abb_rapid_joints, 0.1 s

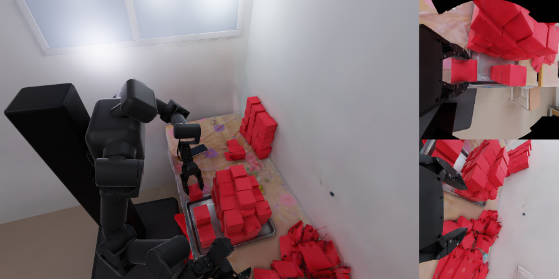R joints 13 -12 -45 -132 18 51 80, 378 -440 204, 75 31 -58, 39 -92 1, 108. L joints -39 31 -67 -131 59 80 13, 247 -64 74, 9 -51 -86, -98 -19 1, 61. Camera 213 -674 1056, 13 70 -70, 98 -18 0
T_ROB_R: MoveAbsJ [13.3,-12.0,-45.3,-132.4,18.4,51.0,80.2], vmax, fine, tool0;
T_ROB_R: g_MoveTo 108.0;
T_ROB_L: MoveAbsJ [-39.4,31.5,-66.8,-131.4,59.0,79.6,12.8], vmax, fine, tool0;
T_ROB_L: g_MoveTo 60.6;

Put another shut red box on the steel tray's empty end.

T_ROB_L: MoveAbsJ [-45.0,22.9,-72.9,-123.3,54.9,78.0,8.0], vmax, fine, tool0;
T_ROB_L: g_MoveTo 58.1;
